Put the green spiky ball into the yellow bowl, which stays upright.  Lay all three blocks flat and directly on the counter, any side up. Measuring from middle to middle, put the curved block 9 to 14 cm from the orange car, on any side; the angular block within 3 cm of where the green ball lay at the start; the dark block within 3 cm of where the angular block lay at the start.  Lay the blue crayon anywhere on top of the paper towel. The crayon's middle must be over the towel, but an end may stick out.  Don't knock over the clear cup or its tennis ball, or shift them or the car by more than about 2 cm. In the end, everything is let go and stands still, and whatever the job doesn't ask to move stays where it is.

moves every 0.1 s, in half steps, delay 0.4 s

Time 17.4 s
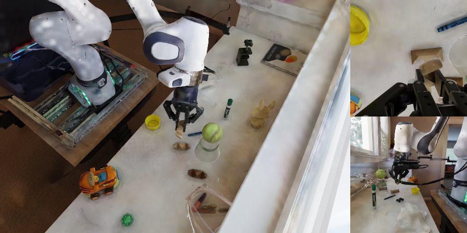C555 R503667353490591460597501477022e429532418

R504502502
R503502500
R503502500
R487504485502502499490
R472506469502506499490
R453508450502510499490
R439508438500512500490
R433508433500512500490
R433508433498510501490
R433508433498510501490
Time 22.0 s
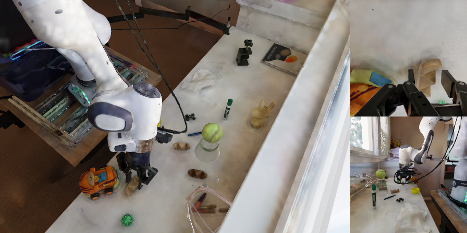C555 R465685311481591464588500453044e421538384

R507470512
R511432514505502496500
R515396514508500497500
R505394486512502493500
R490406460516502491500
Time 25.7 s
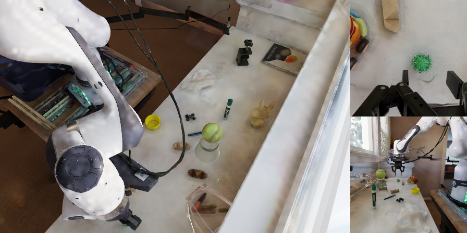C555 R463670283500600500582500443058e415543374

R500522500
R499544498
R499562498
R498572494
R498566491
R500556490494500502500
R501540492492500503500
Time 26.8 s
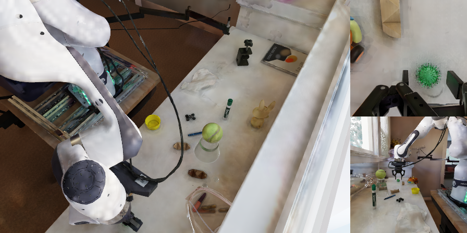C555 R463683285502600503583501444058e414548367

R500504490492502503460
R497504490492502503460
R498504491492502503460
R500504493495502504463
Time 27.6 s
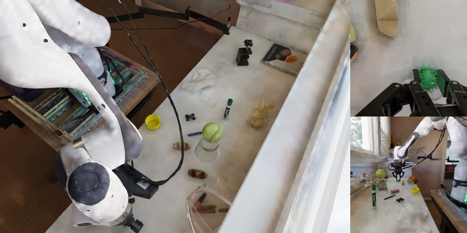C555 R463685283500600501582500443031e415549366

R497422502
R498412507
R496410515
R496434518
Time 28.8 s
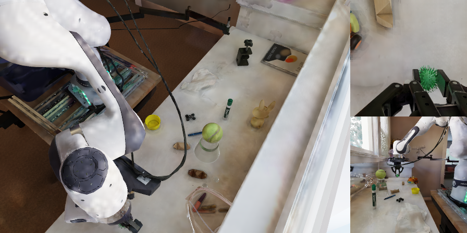C555 R464672281499600498582500443031e416544373

R498496507
R500498503
hold
hold
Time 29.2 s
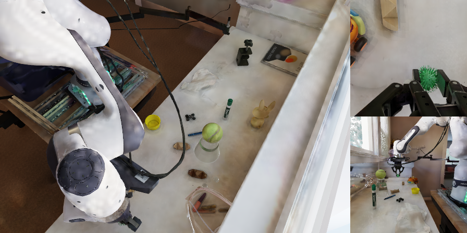C555 R463671283500600500583501444031e416543373

hold
hold
R504500519499488498490
R508498541499474498490
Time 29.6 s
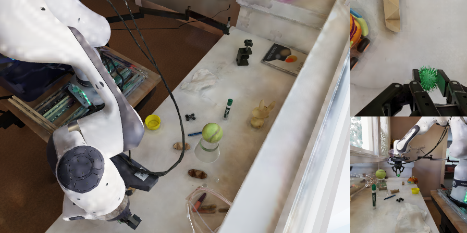C555 R463670283499600500583501444031e416543375

R511494566499462498490
R514490579497454500490
R511488586494448499490
R510486587494446499490
R508486588494446499490
R507484587494446499490
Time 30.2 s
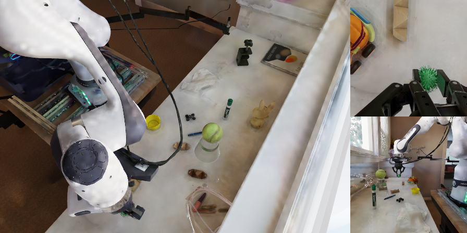C555 R465671291500600503591501458031e417541378

R506484585493446500490
R506484582493446500490
R506484582492444499490
R508484581492444499490
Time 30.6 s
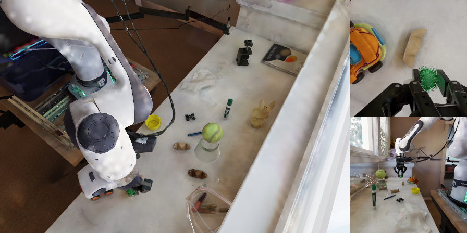C555 R468670306500600504599500485031e419536388

R509482580490444500490
R512482581490444500490
R515480581490444500490
R517480580490444500490
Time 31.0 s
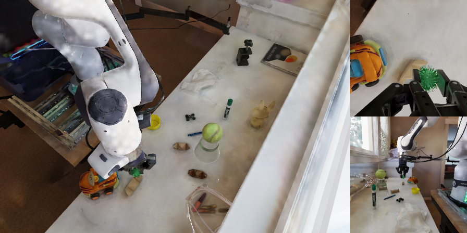C555 R469669320500600504599499513031e422533400

R515480578489444498490
R515480578490444497490
R514478577492444499490
R514478577493444498490
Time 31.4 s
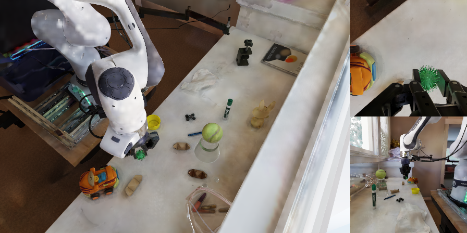C555 R471668333499600504592499540031e425531413

R514478579493444498490
R515478581495444496490
R514480584496444498490
R517480584496444498490
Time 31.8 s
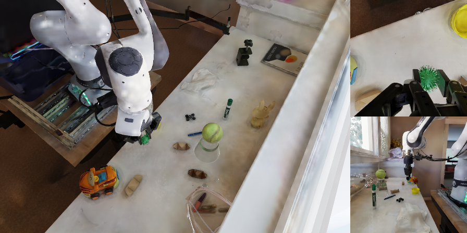C555 R473667346499600502577499564031e424531426

R517498580496446498490
R518510571496450498490
R512514551498464497490
R513524528496476495490
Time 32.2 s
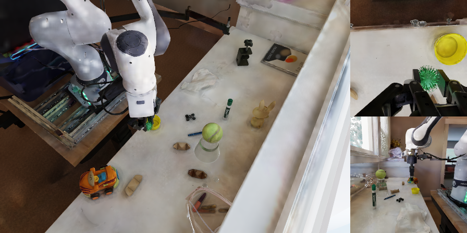C555 R475666361499600502553499585031e419533438

R516530511496484495490
R516534505496488495490
R521532505498490494490
R524530502499494496490
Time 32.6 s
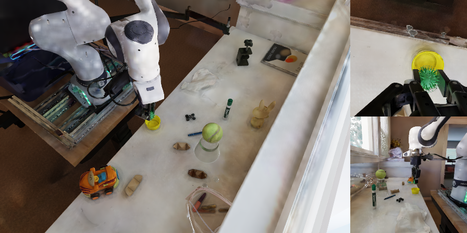C555 R475669370498600501538500592031e415533442

R526526501499496496490
R527524500
R526522498
R525522497
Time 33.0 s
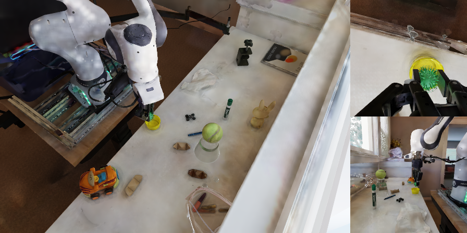C555 R474673371498600500535500594031e416533440

R522522496
R521518495
R520512493
R521506492e518498484
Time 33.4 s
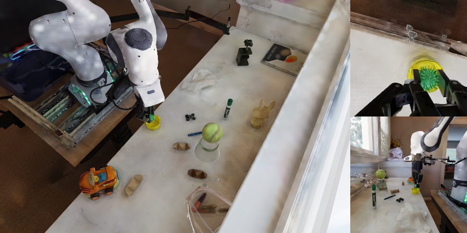C555 R475676371499600500534500594031e417532436

R521504492
R523502491
R523500491
R522498493
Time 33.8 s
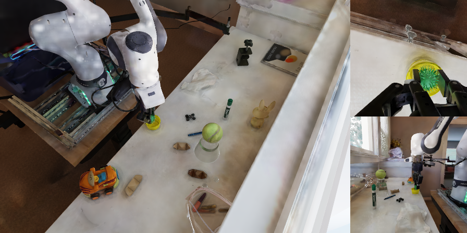C555 R475678372499600501534500594031e419532434

R519500496
R513500498
R507500500
hold
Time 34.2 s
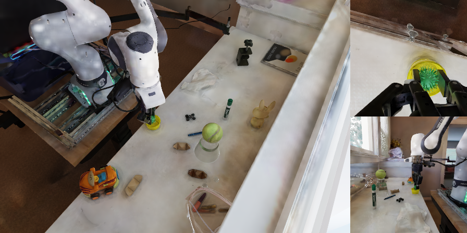C555 R476678371499600499534501594031e420532433

hold
hold
hold
hold
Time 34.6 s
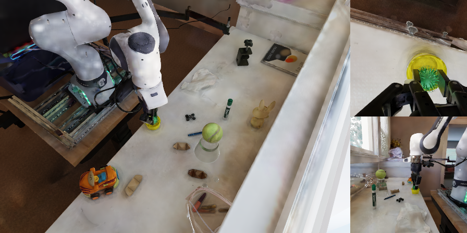C555 R477678371500600500534500594031e421531432

R497498500500500500514
R497500500500498500513
R497500500500498500513
R497500500500498500508
hold
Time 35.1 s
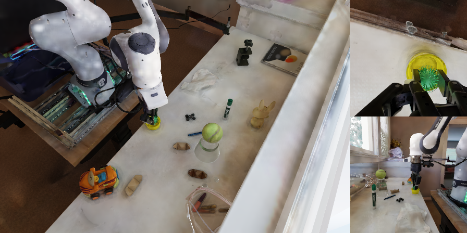C555 R478678371500600500534500594031e421531432

hold
R497484500
R497470500
R505434494
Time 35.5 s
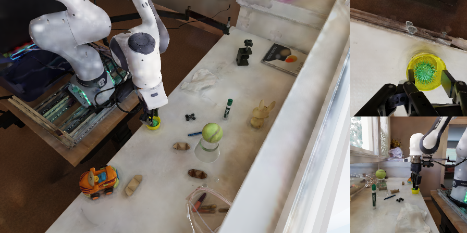C555 R478678371500600500533500594044e421531432

R513404491500496500500
R532406476498492501500
R546420464497486500500
R554454455498484501500
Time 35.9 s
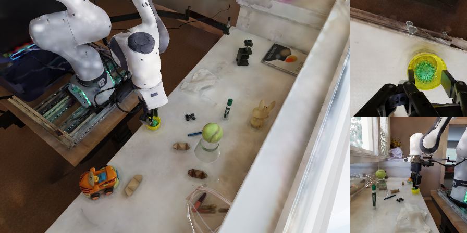C555 R477676370500600500533500594044e420532434

R555484447502482503500
R557506443504482505500
R563518441506482505500
R572524439507482502500
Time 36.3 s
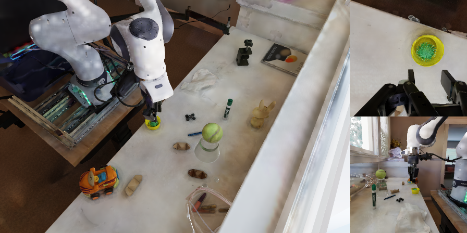C555 R484664366502600498528502596044e418533439

R578526440506482501500
R562522457506488501500
R557524463504490499500
R551522468503492500500
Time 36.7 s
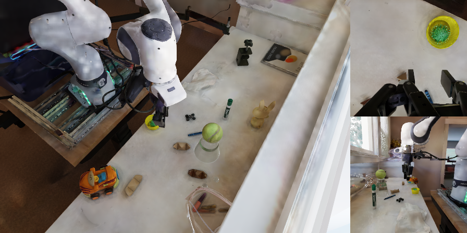C555 R491663358500600497519503598044e422531429

R546520468501494502500
R541518472501496502500
R535522477
R527522483502498499500
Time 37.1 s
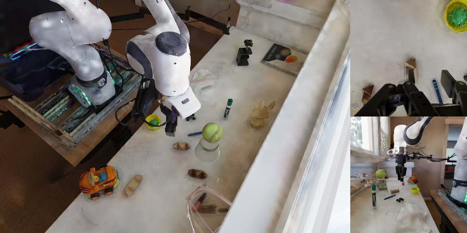C555 R498666351500600499511501599044e426531416

R523524488
R520524490
R517522490
R517522490
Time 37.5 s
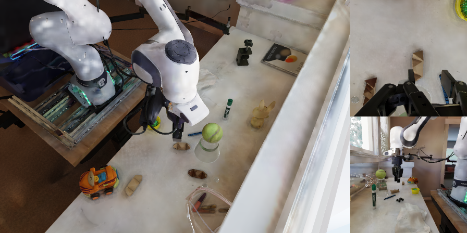C555 R502668348500600500508500600044e428532407

R514516492
R512512493
R508508494
R508504494
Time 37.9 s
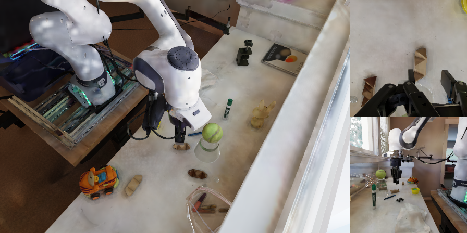C555 R503671347500600501507499600044e429533403

R505504494
R505504494
R505504496
R503504498
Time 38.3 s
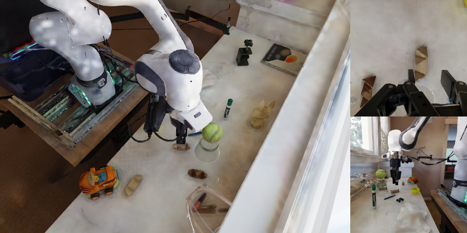C555 R504672347501600501507499600044e429534401

R503502498
hold
hold
hold
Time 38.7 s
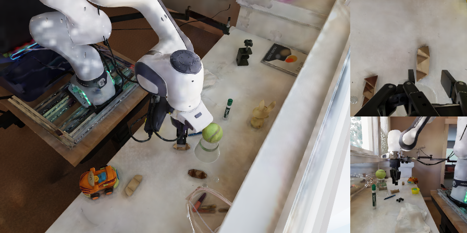C555 R505673346500600500508500600044e429534400

hold
hold
R500520503498498501500
R500540503
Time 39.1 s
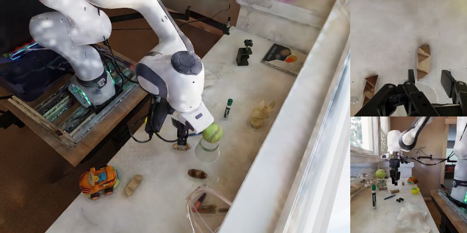C555 R505673346500600500509500600044e429534398

R501558504
R500570507
R498566507
R499558508
R500542507
R502530506
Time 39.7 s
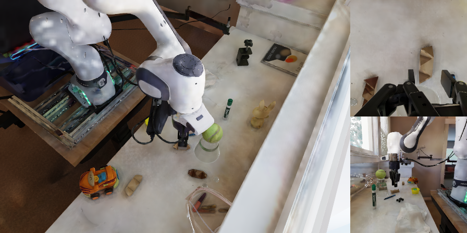C555 R505678346500600498507502600044e430536394

R504518505
R502508503
R502502503500500500460
R503500500500500500460
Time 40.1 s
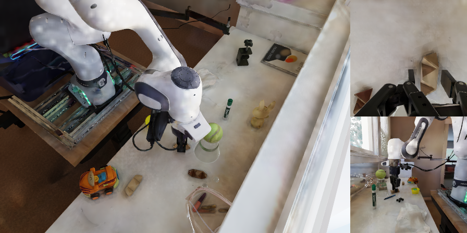C555 R504686346500600500508500600044e431539387

R503500500500500500460
R501500502500500500468
R502500503500500500478
R501500504500500500479
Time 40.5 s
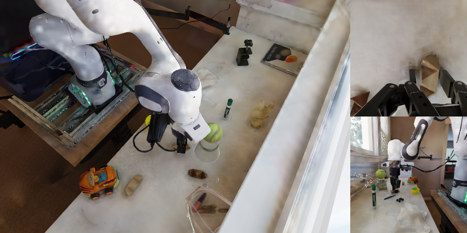C555 R505686346500600500508500600031e432539386

R500488503500500500479
R498476504500500500479
R498450504
R496424501
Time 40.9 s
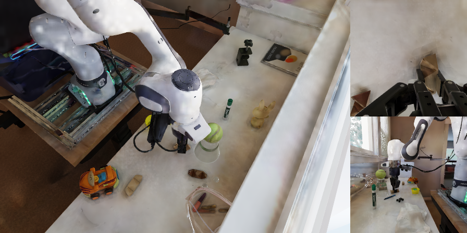C555 R505686346500600500508500600021e432539386

R491414502
R484412499496496505490
R479436498496496505490
R476460501499496506490
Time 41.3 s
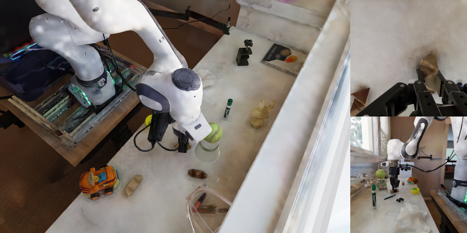C555 R507683347502600501509499600021e432538389

R477482502501496504490
R476494505502496506490
R478496504
R479496505
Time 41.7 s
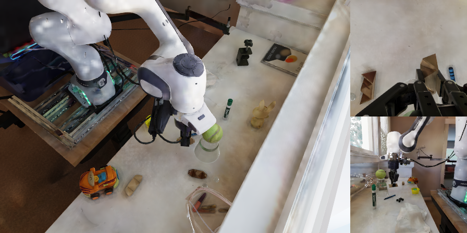C555 R508673346502600499509501600021e430535396

R482496503
R487494502
R492496503
R495496504
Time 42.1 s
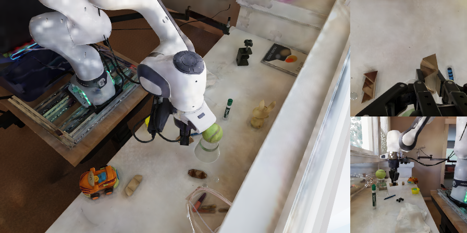C555 R506673346501600500508500600021e430534398

hold
hold
hold
hold
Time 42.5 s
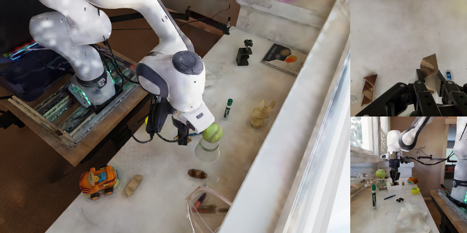C555 R505673347500600500507500600021e429534399

hold
hold
hold
hold
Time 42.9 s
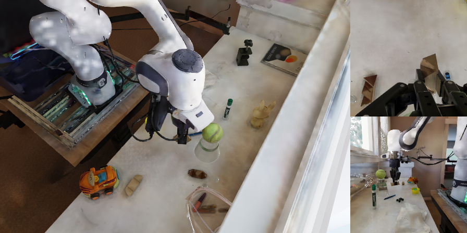C555 R504672347499600500507500600021e429534400

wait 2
R490502480
R478500459
R462500438
R454500424
R454498417
R457496418
R459498418
R462500418
R461502417
